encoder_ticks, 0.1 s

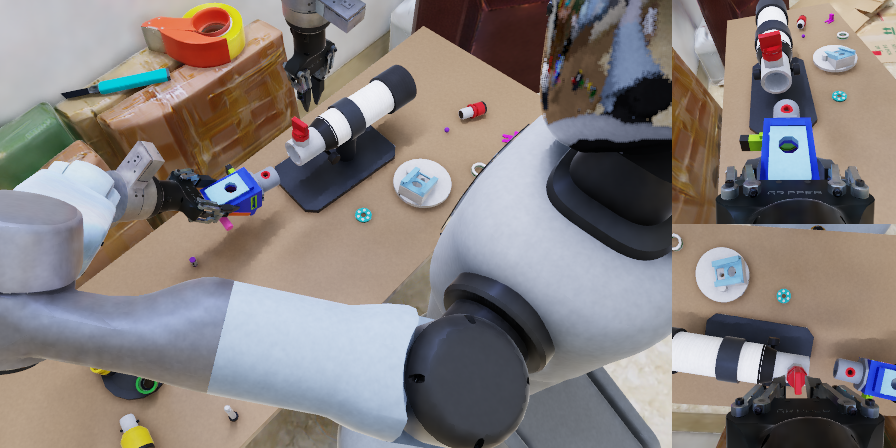R joints -117 -64 86 93 13 37 -64, 475 -87 721, 2 1 -100, -6 100 1, 22. L joints 130 54 -60 -79 -71 -23 44, 508 103 602, -3 -70 -71, -98 16 -11, 60. Camera -15 357 1415, 36 -37 -86, -72 -70 0
717,1321,3023,3102,2192,2473,1317,22,3526,2668,1364,1151,1242,1790,2552,60

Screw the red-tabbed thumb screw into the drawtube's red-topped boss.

706,1309,3027,3090,2168,2481,1326,22,3544,2674,1354,1174,1204,1801,2582,19
